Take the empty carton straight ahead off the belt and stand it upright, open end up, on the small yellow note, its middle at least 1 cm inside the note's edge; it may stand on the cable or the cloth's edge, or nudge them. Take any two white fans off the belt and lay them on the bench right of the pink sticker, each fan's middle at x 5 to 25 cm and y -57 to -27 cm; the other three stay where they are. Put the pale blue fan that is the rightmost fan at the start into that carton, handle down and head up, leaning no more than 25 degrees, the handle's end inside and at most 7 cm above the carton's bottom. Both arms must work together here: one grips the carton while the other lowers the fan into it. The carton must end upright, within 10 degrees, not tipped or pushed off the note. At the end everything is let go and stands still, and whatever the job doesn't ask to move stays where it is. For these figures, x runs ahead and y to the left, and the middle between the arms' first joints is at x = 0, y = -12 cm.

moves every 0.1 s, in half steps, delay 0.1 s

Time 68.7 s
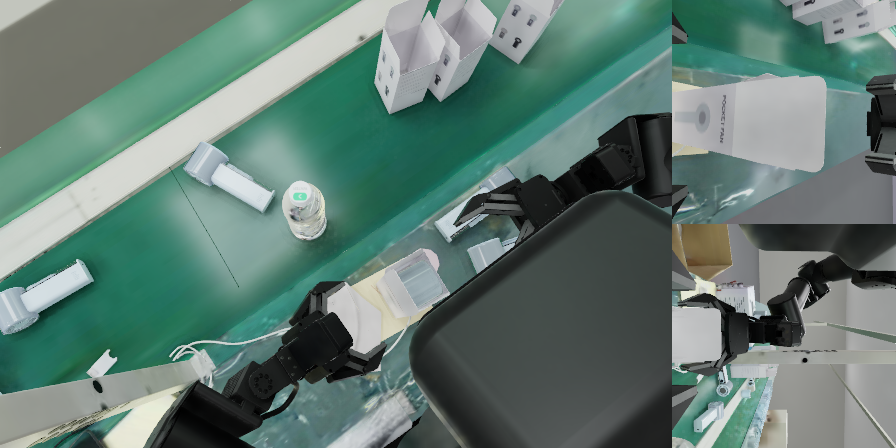C579 R539671274414493450450500586069e641623300 L507696255568557546556500417095e439632155

done
